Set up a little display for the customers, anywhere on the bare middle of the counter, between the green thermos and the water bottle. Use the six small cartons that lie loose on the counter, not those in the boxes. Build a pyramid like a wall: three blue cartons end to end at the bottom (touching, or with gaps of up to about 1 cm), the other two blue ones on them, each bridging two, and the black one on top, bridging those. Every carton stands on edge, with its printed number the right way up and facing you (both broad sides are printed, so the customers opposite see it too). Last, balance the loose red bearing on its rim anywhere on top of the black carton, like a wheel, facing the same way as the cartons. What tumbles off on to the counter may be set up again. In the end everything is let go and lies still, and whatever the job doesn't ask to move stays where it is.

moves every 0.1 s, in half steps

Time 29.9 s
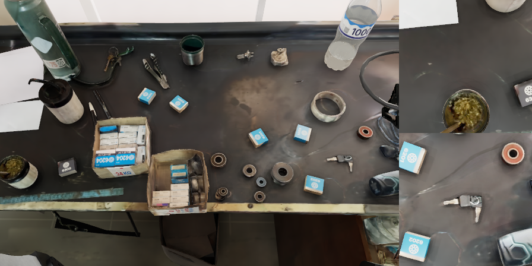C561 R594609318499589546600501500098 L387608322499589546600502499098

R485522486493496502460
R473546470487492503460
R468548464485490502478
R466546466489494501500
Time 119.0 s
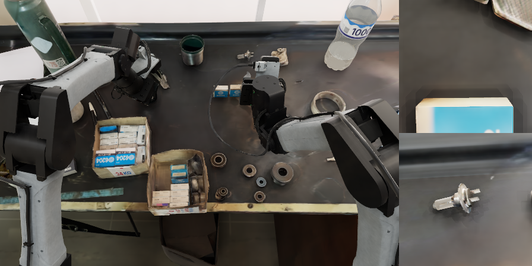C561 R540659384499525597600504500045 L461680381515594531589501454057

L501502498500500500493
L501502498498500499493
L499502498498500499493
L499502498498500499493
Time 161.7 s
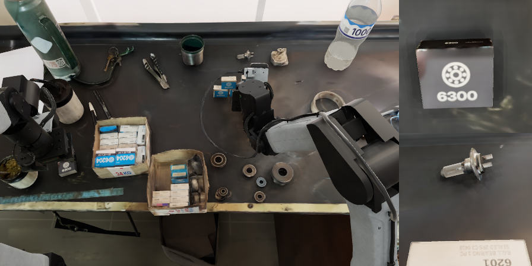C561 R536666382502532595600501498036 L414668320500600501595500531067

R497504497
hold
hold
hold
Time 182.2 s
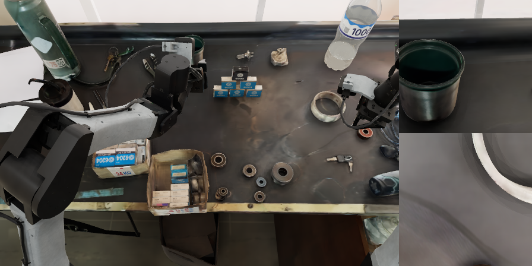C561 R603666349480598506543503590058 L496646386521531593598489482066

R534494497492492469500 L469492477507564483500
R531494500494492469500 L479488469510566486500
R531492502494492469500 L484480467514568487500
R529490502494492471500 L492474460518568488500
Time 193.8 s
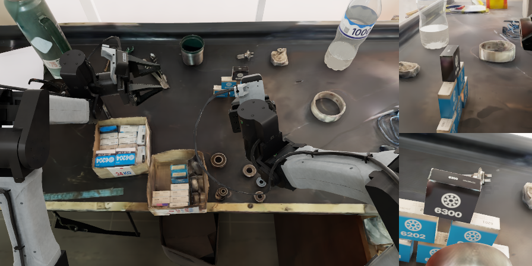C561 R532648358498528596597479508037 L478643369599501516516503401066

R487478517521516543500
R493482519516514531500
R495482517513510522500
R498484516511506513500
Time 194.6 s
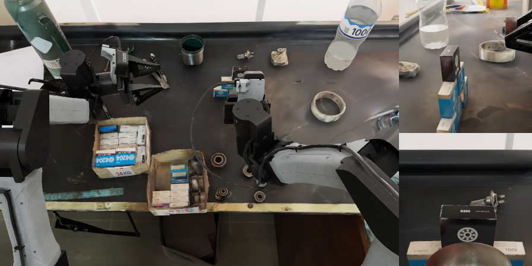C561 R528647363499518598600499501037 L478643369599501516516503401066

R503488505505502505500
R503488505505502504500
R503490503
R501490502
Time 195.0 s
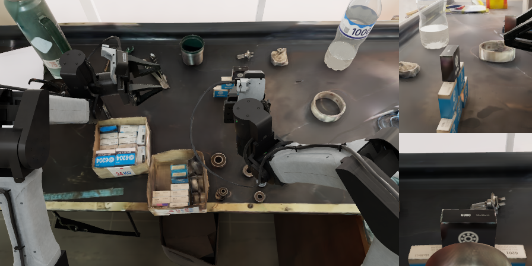C561 R528646364499517599600500501037 L478643369599501516516503401066

R501492502
R503496503
R504496501
R502496501
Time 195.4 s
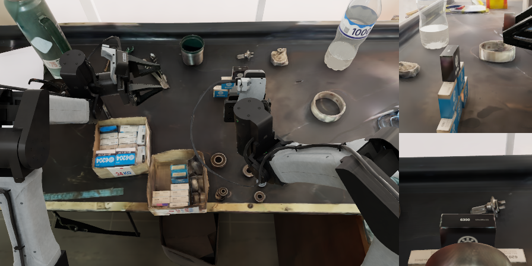C561 R529646364499516599600500501037 L478643369599501516516503401066

hold
hold
R502498530
R501498554500504500500
R503502551
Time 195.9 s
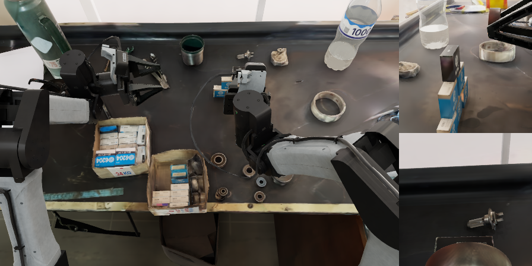C561 R530644370502514599600502497037 L478643369599501516516503401066

R498508545
R493512540
R491510541497496497500
R492512535497496497500
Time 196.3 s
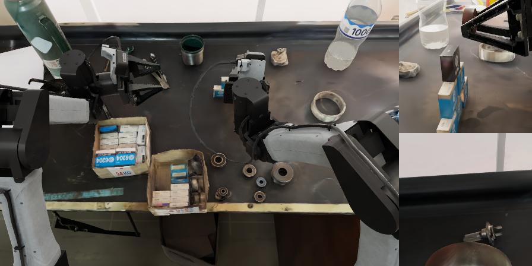C561 R530645376504514599600502496037 L478643369599501516516503401066

R492510521497496497500
R493512517497494497500
R492514514497494495500
R493516517495494495500
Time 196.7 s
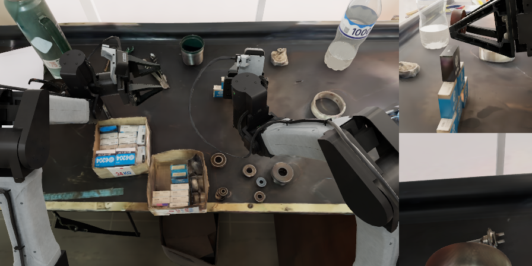C561 R530645380504514599600502495037 L478643369599501516516503401066

R493516517495494495500
R492510512497494497500
R492514508497494497500
R492522508497494497500
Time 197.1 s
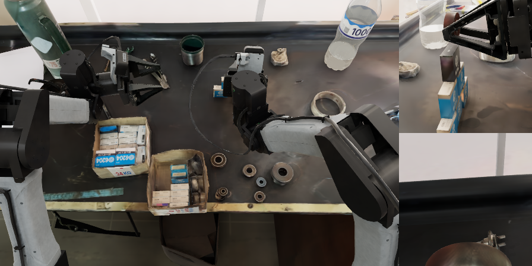C561 R530646382504514599600502495037 L478643369599501516516503401066

R492520506497494497500
R493514504497496497500
R493504502
R494502500
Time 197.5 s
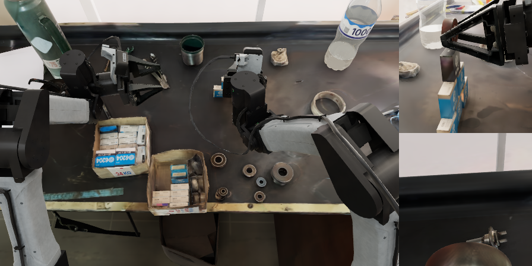C561 R530648383504515599600502495037 L478643369599501516516503401066

R494506500
R494506498
R494506498
R494506498
R496506499
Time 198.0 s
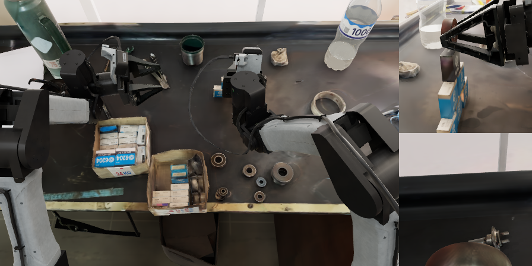C561 R529648383503515599600501497037 L478643369599501516516503401066

R498506499
R498504499
hold
hold
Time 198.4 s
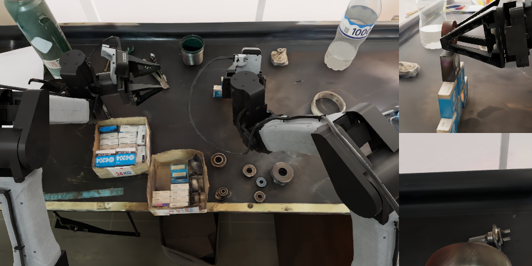C561 R529648383503516599600501497037 L478643369599501516516503401066

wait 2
R500504500
R500510500498500499500
R500508500
hold
R500502500500500500524
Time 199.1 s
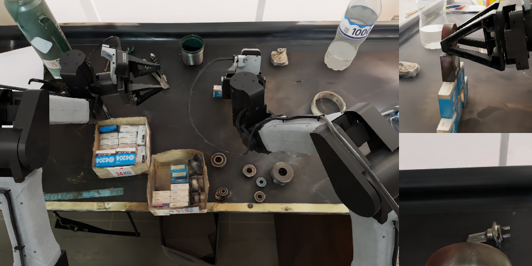C561 R529649383503516599600500497037 L478643369599501516516503401066

R500502500500500500524
R500502500500500500513
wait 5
R500474500505500504500
R499450502509500507500
R498424501512500508500
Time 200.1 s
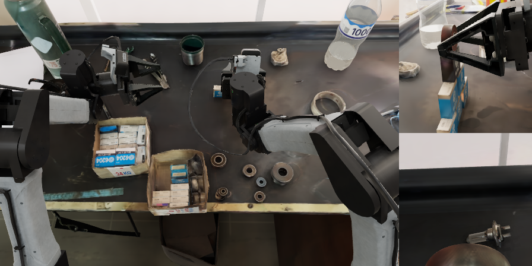C561 R529649383503516599600500497060 L478643369599501516516503401066

R498396501516500511500
R500382500514500508500
R502374499514500508500
R502360494522498512500
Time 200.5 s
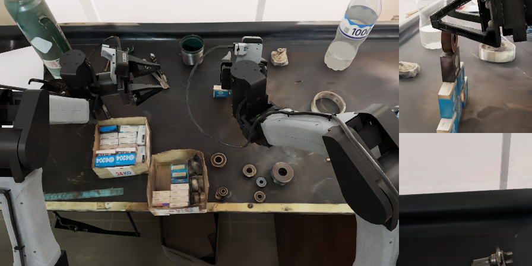C561 R528638384502513599600503497060 L478643369599501516516503401066

R501352488525498515500
R495376459513496512500
R490400433502492507500
R491426442502492507500
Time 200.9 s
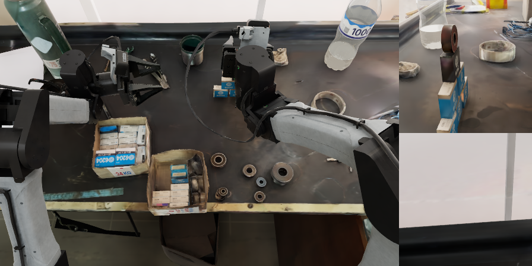C561 R528623380500508600600506499060 L478643369599501516516503401066

R491470429490494506500
R497522420475498501500
R497534420472500503500
R504522418476504506500
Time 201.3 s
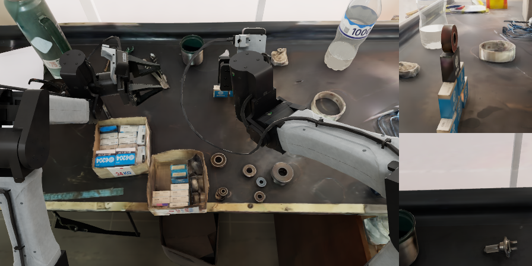C561 R525627370497523597600503503060 L478643369599501516516503401066

R514516421476506506500
R518516426478508506500
R515504446490508507500
R515506452492508506500
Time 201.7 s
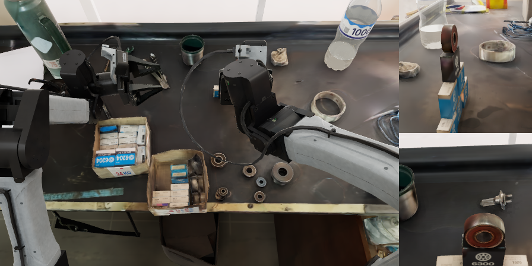C561 R526630361498535594600503501060 L478643369599501516516503401066

R517512453489508501500
R517510453489508501500
R516502457493508502500
R517498463497508503500
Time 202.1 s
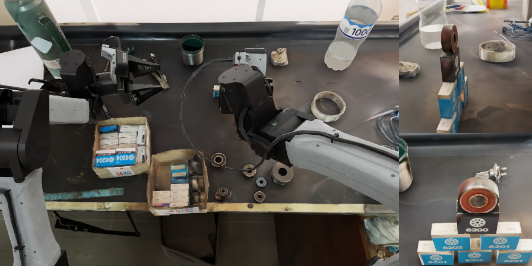C561 R526633357499542591600501500060 L478643369599501516516503401066

R518498466498508501500
R518502466496506499500
R518502466496506499500
R518500466496506499500
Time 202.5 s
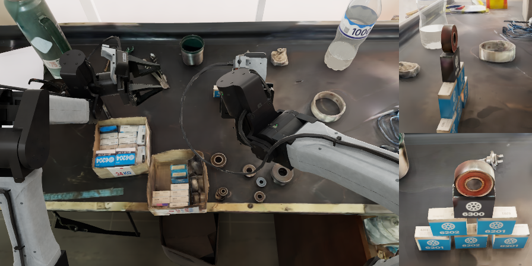C561 R526635354501545589600500499060 L478643369599501516516503401066

R516498471
R515494477
R516494481502506501500
R516494481
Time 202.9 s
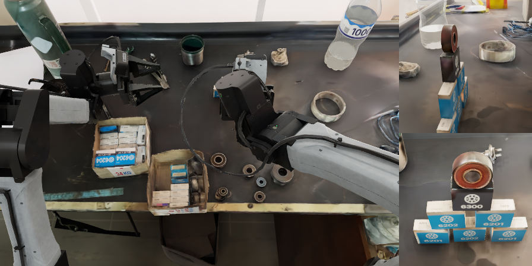C561 R527635353501546589600500499060 L478643369599501516516503401066

R516492481
R516492481
R512492487
R508496492
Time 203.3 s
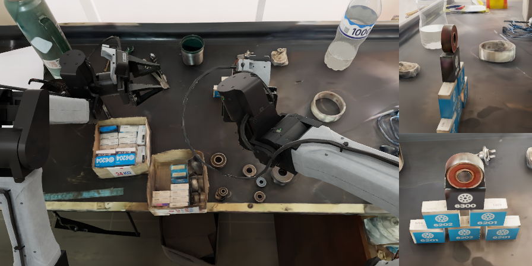C561 R528634351502545589600501497060 L478643369599501516516503401066

R505504495
R503504497
hold
hold
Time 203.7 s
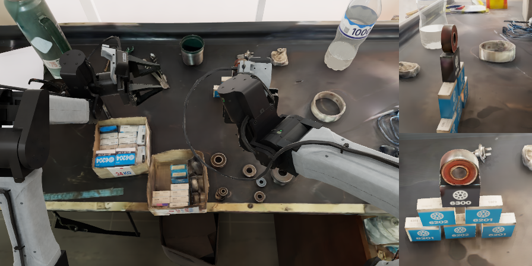C561 R529634351503546589600500496060 L478643369599501516516503401066

hold
hold
hold
hold
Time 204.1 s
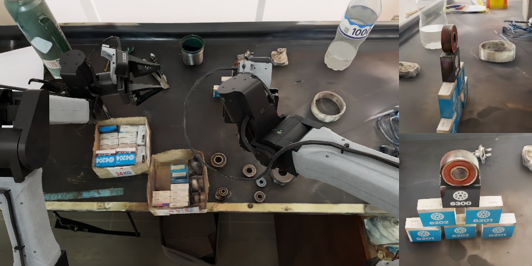C561 R529634351503546589600500496060 L478643369599501516516503401066

hold
hold
hold
hold
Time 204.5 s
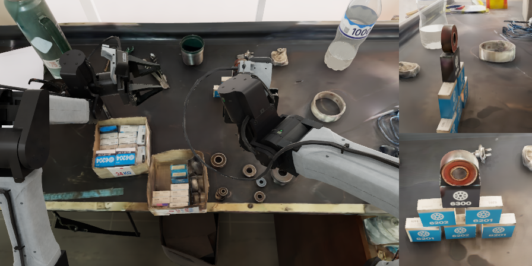C561 R529634351503546589600500496060 L478643369599501516516503401066

hold
hold
hold
hold
